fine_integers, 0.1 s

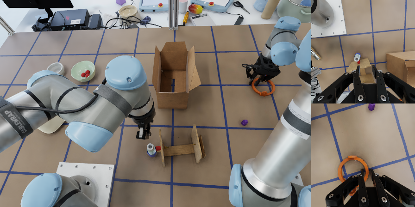R 555 -411 16, -14 4 -99, 28 96 0, 26. L 227 81 206, 3 -3 -100, 99 -10 3, 45. Camera 1 -2 775, 49 10 -87, 6 -100 -8
55547,-41131,1598,-4193,-29680,-264,2571,22676,8055,20559,22951,20806,-30,4451

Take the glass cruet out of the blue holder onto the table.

55540,-41129,1594,-4192,-29683,-263,2545,20587,8045,19290,22004,22080,-41,4424
